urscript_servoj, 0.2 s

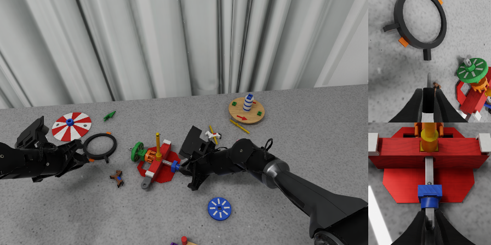R joints 18 101 -66 52 37 -83, 383 -71 27, 32 60 -74, 88 -47 0, 8. L joints -5 88 -70 -31 47 -13, 389 193 99, 47 -40 -79, 22 -81 54, 10. Camera 2 -30 654, 66 -7 -75, -10 -99 0
servoj([0.3169, 1.7619, -1.1605, 0.9024, 0.6530, -1.4426]) # right
rq_move(235) # right
servoj([-0.0813, 1.5280, -1.2266, -0.5359, 0.8138, -0.2221]) # left
rq_move(230) # left

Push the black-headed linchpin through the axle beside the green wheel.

rq_move(246) # right
servoj([-0.0504, 1.5777, -1.3050, -0.6252, 0.9075, -0.5113]) # left
rq_move(255) # left
